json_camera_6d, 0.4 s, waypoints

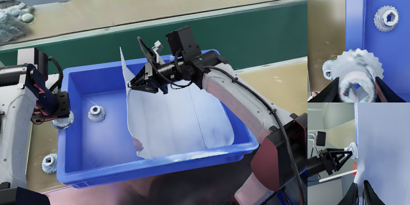R -60 -52 643, -89 25 37, 44 41 80, 9. L -284 36 663, -7 34 94, 98 -17 13, 40. Camera 788, 0 -51 -86
{"right": {"position": [-0.060, -0.052, 0.643], "rotation": [-0.043, -0.878, 0.477, 0.444, 0.410, 0.797], "gripper": 0.009}, "left": {"position": [-0.284, 0.036, 0.663], "rotation": [-0.207, -0.926, 0.315, 0.976, -0.173, 0.132], "gripper": 0.040}}

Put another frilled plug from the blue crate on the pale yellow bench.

{"right": {"position": [-0.060, -0.052, 0.643], "rotation": [-0.044, -0.878, 0.476, 0.443, 0.410, 0.797], "gripper": 0.000}, "left": {"position": [-0.342, 0.050, 0.654], "rotation": [-0.161, -0.944, 0.289, 0.986, -0.143, 0.082], "gripper": 0.035}}
